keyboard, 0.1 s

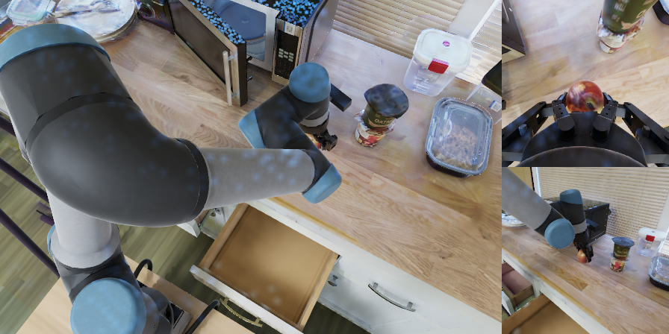R 164 795 497, 19 96 18, 67 1 -74, 68. Camera 879, 0 89 46, 100 0 0

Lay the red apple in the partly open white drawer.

> a65 f5 w7 q2 x40
